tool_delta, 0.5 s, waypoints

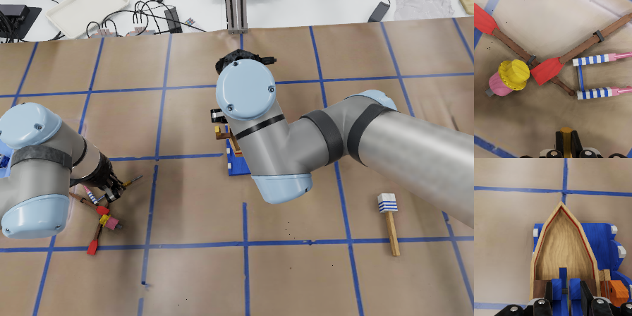R -15 560 358, -4 90 44, 100 0 8, 29. L -330 650 222, 0 100 2, -53 -2 85, 12. Camera 698, -5 91 41, 100 5 0

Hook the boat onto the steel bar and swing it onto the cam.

R500500500500500500471 L418490528501501500488
